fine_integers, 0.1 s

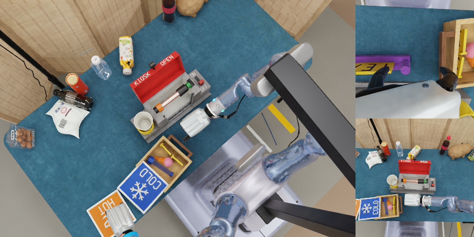R 312 5 98, 0 7 -100, -2 100 7, 96, tips 0 47 131, 0 158 137, -11 89 83, -29 88 79, -49 93 78. L 241 439 89, 0 -5 -100, 98 -22 1, 3, tips 7 80 130, 10 109 135, 16 85 84, 33 86 78, 51 92 73. Camera 204 194 1292, 16 -15 -98, -66 -75 1
31237,496,9759,307,-31376,-1157,9616,19,4659,13068,43,15847,13684,-1125,8926,8270,-2945,8845,7945,-4875,9341,7816,24073,43874,8869,24199,19370,-547,258,727,7994,12985,973,10877,13494,1565,8516,8406,3291,8625,7755,5127,9247,7341

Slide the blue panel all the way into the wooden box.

31014,676,9575,574,-31412,-1105,10145,13,4721,13080,40,15781,13699,-1125,8927,8270,-2947,8844,7956,-4875,9342,7816,23639,44272,8699,24195,19419,-543,30,728,7988,12988,973,10884,13498,1565,8516,8406,3296,8624,7767,5124,9247,7332
